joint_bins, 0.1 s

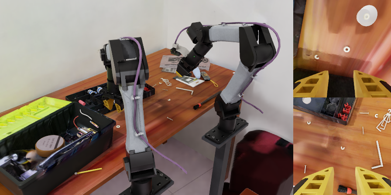R joints -19 66 51 -47 -19 -28, 275 -265 149, 52 17 -84, 26 -96 -3, 26. L joints -28 109 86 -64 -2 42, 326 65 89, 6 1 -100, -94 -34 -6, 31. Camera -482 670 733, 62 -60 -51, -69 -72 0

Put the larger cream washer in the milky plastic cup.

129 131 128 128 132 130 73 128 129 124 133 128 128 81
